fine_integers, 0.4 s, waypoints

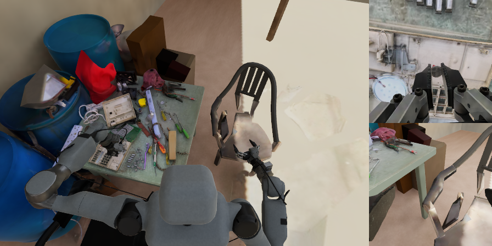R 420 -313 181, 92 30 -27, 31 -95 2, 100. L 393 454 45, 0 0 -100, -100 7 0, 11. Camera -97 -3 1207, 53 2 -85, 1 -100 -1
41998,-31250,18087,-23421,-3942,-17762,10040,39275,45423,4531,21362,-22993,-45,1126

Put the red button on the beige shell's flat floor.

41998,-31250,18087,-23421,-3942,-17762,10040,38926,46675,2972,21373,-23017,-75,0
